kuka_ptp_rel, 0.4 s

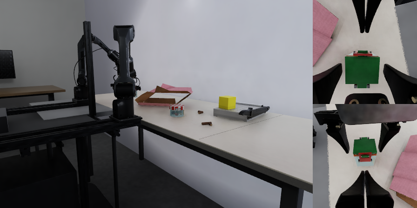R joints 58 100 -36 -35 -23 22, 195 55 76, 23 74 -64, 95 -30 -1, 0. L joints -23 94 -46 -21 46 98, 219 135 65, -8 -24 -97, -96 29 0, 84. Camera -471 -1174 271, 58 79 -18, 80 -60 -1

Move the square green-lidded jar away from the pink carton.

L: PTP_REL {A1 -0.59, A2 1.35, A3 0.89, A4 -0.97, A5 -2.23, A6 0.74}
L: GRIP(85.1)
